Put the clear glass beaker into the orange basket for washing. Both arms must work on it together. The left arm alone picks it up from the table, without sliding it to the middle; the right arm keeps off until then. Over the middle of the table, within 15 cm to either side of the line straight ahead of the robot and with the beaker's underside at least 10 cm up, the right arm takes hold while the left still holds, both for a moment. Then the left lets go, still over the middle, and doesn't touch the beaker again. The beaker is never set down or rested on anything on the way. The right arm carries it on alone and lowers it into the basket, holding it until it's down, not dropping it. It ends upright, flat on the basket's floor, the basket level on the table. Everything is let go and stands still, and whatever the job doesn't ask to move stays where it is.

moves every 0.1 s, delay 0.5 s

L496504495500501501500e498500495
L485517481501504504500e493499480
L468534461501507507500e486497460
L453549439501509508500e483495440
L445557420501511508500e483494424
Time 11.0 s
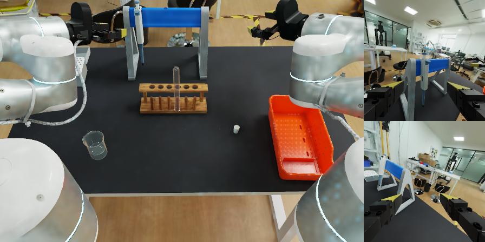C550 R565646478442535574574483565085e648603335 L449648471564535568576480438085e365597327

L447558403501512506500e488493413
L453554393502512504500e495492408
L464546389502510501500e503491409
L476535394502509498500e509491415
L488524407503507496500e514492427
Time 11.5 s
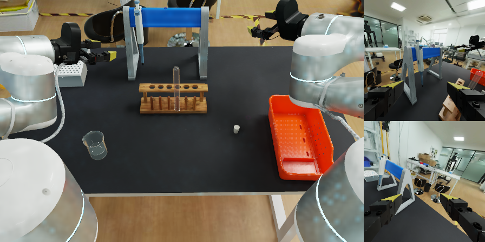C550 R565646478442535574574483565085e648603335 L440660453571539559567491426085e361596312

L493515429503504496500e514494443
L497508455501502497500e511496464
L498503481e505497484
L499500496
hold
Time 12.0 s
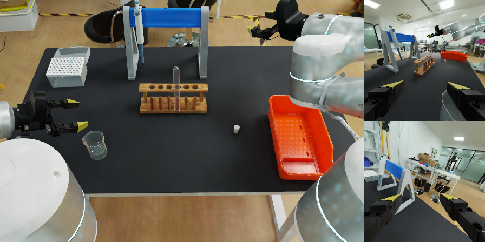C550 R565646478442535574574483565085e648603335 L426681403582537543547500412085e360592273

hold
hold
hold
L502505501
L505510502
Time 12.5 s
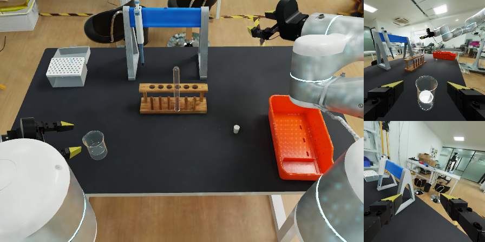C550 R565646478442535574574483565085e648603335 L425684387585534541544500410085e363591260

L509513502
L509514502
L506511502
L506511502
L506513503
L508515503
L508515503
L506511502
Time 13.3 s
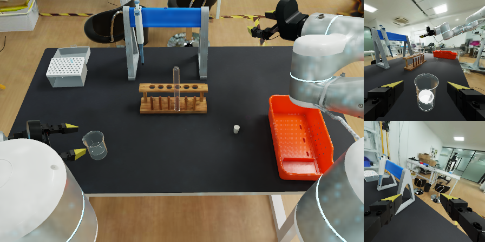C550 R565646478442535574574483565085e648603335 L427688388585534542544500410085e363594261

L506510502
L506511502
L507511502
L506510502
L505510502
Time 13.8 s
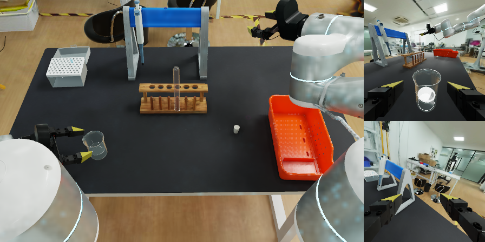C550 R565646478442535574574483565085e648603335 L430694390585534542544500410085e362599264

L505509501
L504507501
L503506501
L503507501
L504507501500500501500
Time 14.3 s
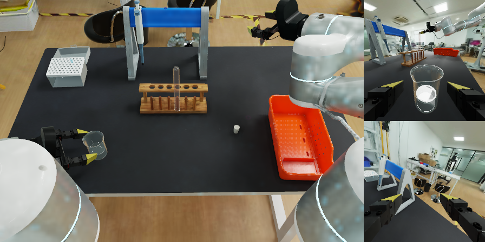C550 R565646478442535574574483565085e648603335 L433699391585534541544500410085e361604267

L504506501
L504504501
L504504501
L503505501
L503505500
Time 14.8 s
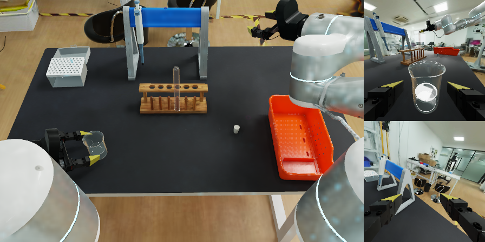C550 R565646478442535574574483565085e648603335 L434701392585534541544500410085e361606268

L503505500
L503505501
L502505501
L503505501
L503505501
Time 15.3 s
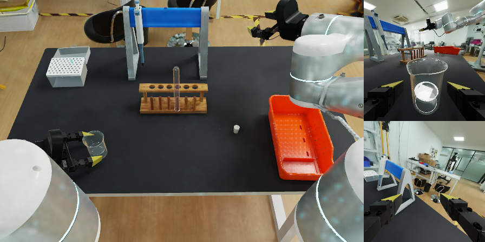C550 R565646478442535574574483565085e648603335 L435704392584534542544500410085e361608269

L503505500
L502504500
L501503500500500500460
L501502500500500500460
L501502500500500500460
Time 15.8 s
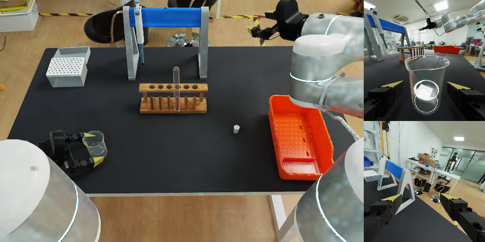C550 R565646478442535574574483565085e648603335 L436705393584534542544500410085e361610270

L501501500500500500460
L501501500500500500460
L500501500500500500460
hold
hold
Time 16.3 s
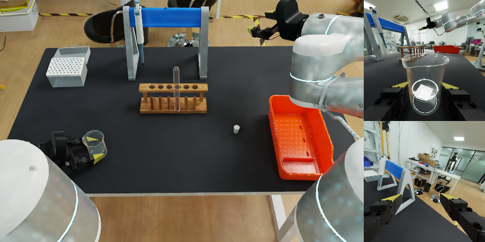C550 R565646478442535574574483565085e648603335 L437706393584534542544500410055e361611270

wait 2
L503491500
L506481500
L523471501
L537466502
L551463500
L554463501
L555464501
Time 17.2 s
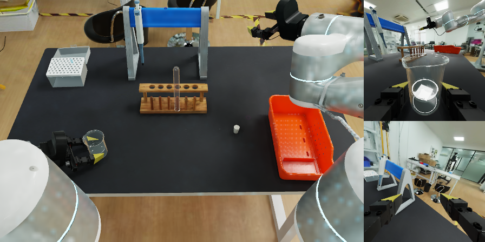C550 R565646478442535574574483565085e648603335 L437705393584534542544500410055e361610270

L556464500
L557464499500502498490
L557465498500503498490
L557465498501503498490
L555466499501503498490
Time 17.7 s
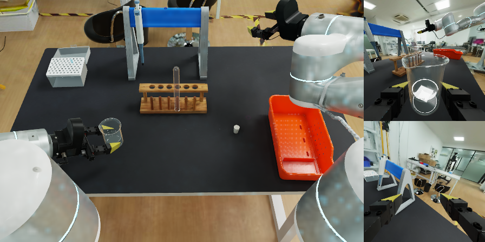C550 R565646478442535574574483565085e648603335 L452693394583536543546500411055e361608271

L546472497501503498490
L536479497
L520489497
L510494497
L502499499
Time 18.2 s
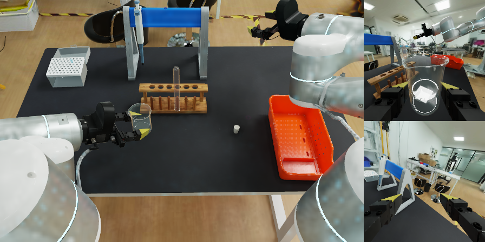C550 R565646478442535574574483565085e648603335 L478676395583535543546500411055e359612285

hold
hold
hold
R494496497500499500500e500495501
R478485489500495498500e499481503
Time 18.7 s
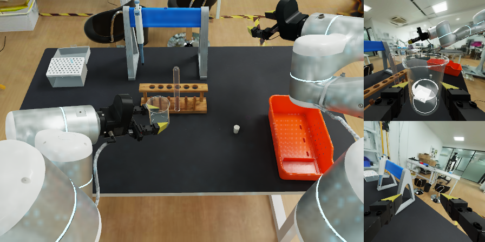C550 R565646478442535574574483565085e648602335 L489669395584534542544500410055e360614296

R452471475500489496500e497462506
R430466459499484494500e493445509
R412469441496481493500e486434511
R401479422494478491500e478427513
R400497406491477488500e470425513
R406512392488477488500e463427513
R423527388487479487500e458434512
R438532387485482487500e456443511
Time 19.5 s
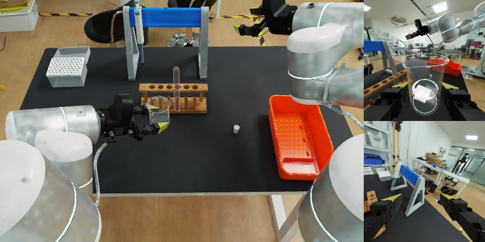C550 R546636466435540564563481576085e646586337 L489669395585534541544500410055e360614296

R455533397486484488500e459454509
R474528421489488490500e467467507
R485517449493493494500e479481504
R494507478497497498500e491493503
R498502494
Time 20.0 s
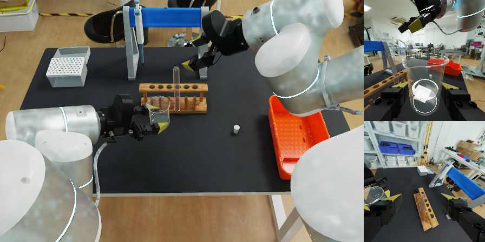C550 R504640420429564529530489595085e631552342 L489669395585534541544500410055e360614296

hold
hold
hold
R495503500
R492507500
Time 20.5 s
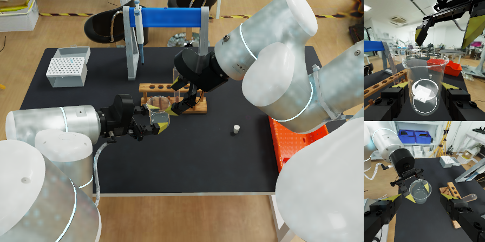C550 R495650393434574510515500599085e618539345 L489669395585534541544500410055e360614296

R491509500
R492508500
R493508501
R494508501
R496507501
R497506501
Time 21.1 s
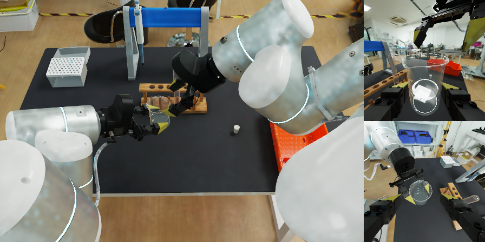C550 R493651393434574510515500599085e617540348 L489669395585534541544500410055e360614296

R497506501
R497505501
R497505500
R497505501e501508505
R497505501e502508505
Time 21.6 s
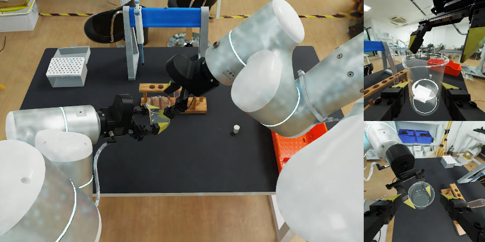C550 R490654393434574510515500599085e615543353 L489669395585534541544500410055e360614296

R502507505
R500506503
R498505501
R497504501
R498504501
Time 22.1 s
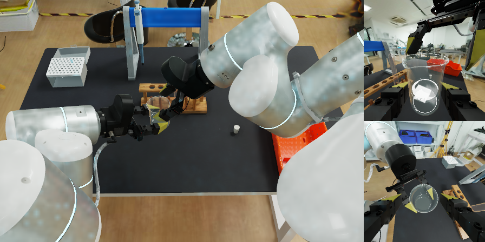C550 R487655392433574510515500599085e613545356 L489669395585534541544500410055e360614296

R497504501
R497504501
R498504501
R499503501500501500460
R500502501500501500460
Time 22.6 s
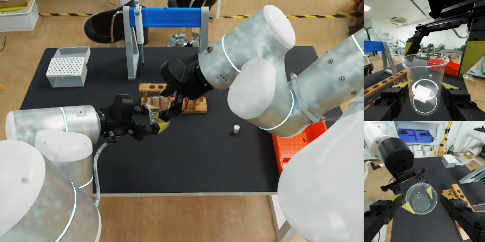C550 R486657393434574510515500599085e613547358 L489669395585534541544500410055e360614296

R500502499500500500460
R501501500500500500460
R501501500500500500460
R501501500500500500460
hold
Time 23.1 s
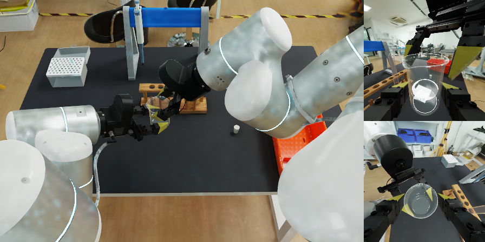C550 R485659394434574511515500599067e611548360 L489669395585534541544500410055e360614296

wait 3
L500499500500500500530
L500499500500500500530
L500500500500500500525
L499501500500500501507
hold
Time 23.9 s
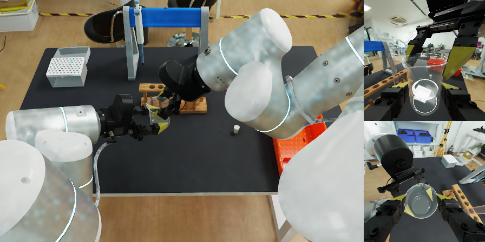C550 R485659394433574511515500599061e611549361 L489669395585534541544500410055e360614296

hold
hold
L492495496
L485488492
L470478488
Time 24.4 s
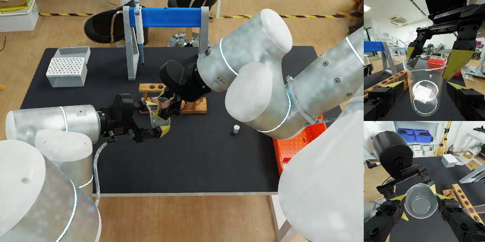C550 R485659394434574511516500599061e611549361 L489669395585534541544500410083e360614296

L462471484
L463475488
L471480492e508476452
L484489496e505491472
L489497501
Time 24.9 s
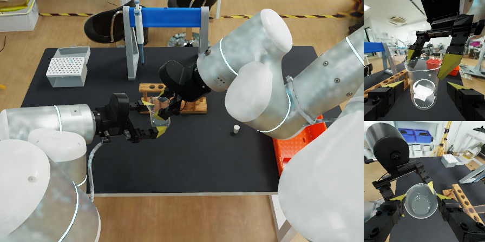C550 R485659394434574511516500599061e611549361 L486666392585534540542500409083e359608290

L496500501
hold
hold
R507501505500501499490e503497495
R529502521501502497490e515493482
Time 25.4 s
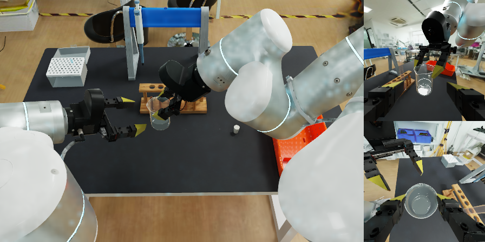C550 R485659394434574511516500599061e612549360 L474657387585534541543500410083e360594271

R562503541503506496490e531489464
R596503558504511495490e545488445
R622504555502514495490e552490428
R644505550502516496490e553494414
R599503530501513498490e532497443
R601505516499513500490e528501439
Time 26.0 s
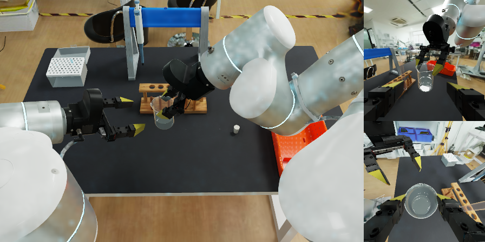C550 R491659397435575511515498599061e615548355 L473657387584534541544500410083e360594270

R613510497498510502490e531507424
R640514493499517503490e531511409
R624516480498516504490e521513417
R591515473498513505490e512512434
R557510481499509503490e506508459
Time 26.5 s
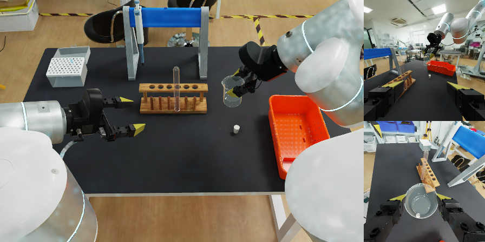C550 R539661417442578524531494595061e634544328 L473657387584534541544500410083e360594270

R525505490499505501490e502504482
R507502497
hold
hold
hold
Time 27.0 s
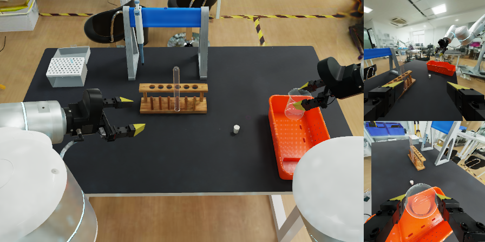C550 R590667408441575531546499589061e646550293 L473657387584534541544500410083e360594270

R503516500e506511505
R504548501e518536517
R500575499e524556528
R496568496e518549526
R496535495e507523514
R500510498
hold
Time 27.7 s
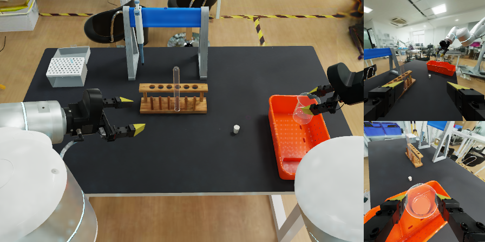C550 R595672408442574533548499587061e647554290 L473657387584534541544500410083e360594270

hold
hold
hold
R500502500
R500503500
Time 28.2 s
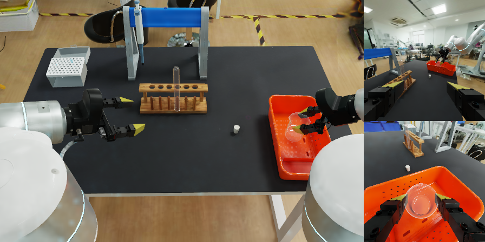C550 R594692407441574532549500587061e654569297 L473657387584534541544500410083e360594270

R499504500
R499505500
R500505500
R500505500
R500505500
R499505500
R500505500
R500500500
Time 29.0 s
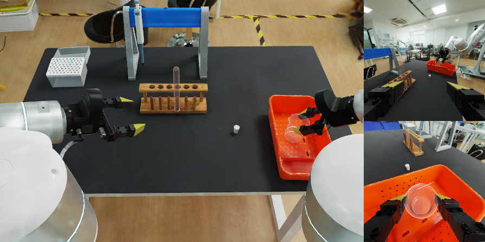C550 R594693407442574532548500588061e654570298 L473657387584534541544500410083e360594270

R500500500
R500499500
hold
R500500500500500500516
R499500500500500500516
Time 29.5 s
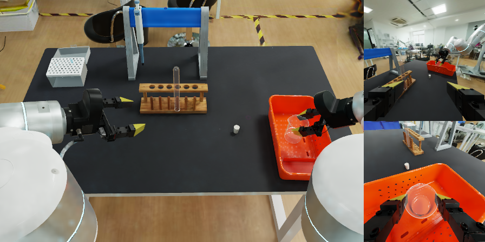C550 R594695407442574532548500588061e654572298 L473657387584534541544500410083e360594270

R499500500500500500513
hold
hold
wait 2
R500491500
R500483500
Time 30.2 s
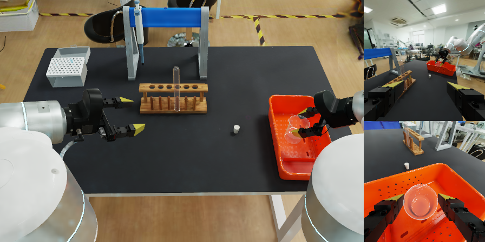C550 R594695407442575532548500588075e654571298 L473657387584534541544500410083e360594270

R504467499
R506456498
R514453496
R519455493
R520466493
R517475495
R508487497
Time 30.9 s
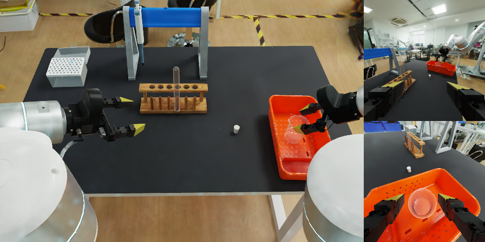C550 R594687406441575531548501588075e652565295 L473657387584534541544500410083e360594270

R504494500
R500498501
hold
hold
hold
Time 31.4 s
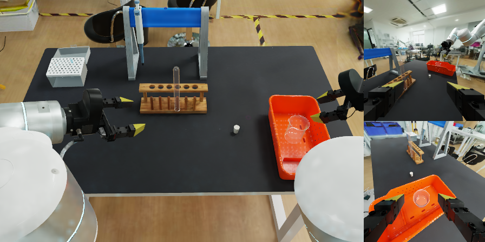C550 R601671403442575532548500588075e646552284 L473657387584534541544500410083e360594270

hold
hold
hold
hold
hold
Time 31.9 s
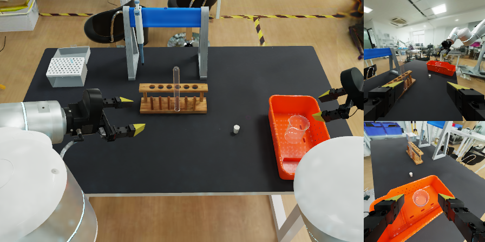C550 R602670403442575532548500588075e646551283 L473657387584534541544500410083e360594270

hold
hold
hold
hold
hold
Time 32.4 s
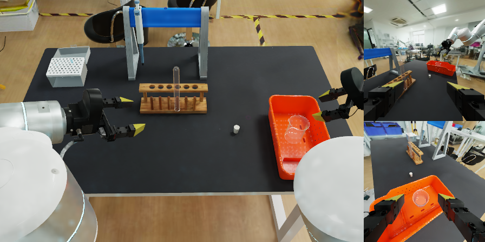C550 R602670403442575532548500588075e646551283 L473657387584534541544500410083e360594270

hold
hold
hold
hold
hold
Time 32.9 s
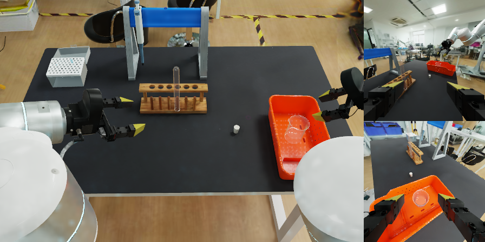C550 R602670403442575532548500588075e646551283 L473657387584534541544500410083e360594270

done
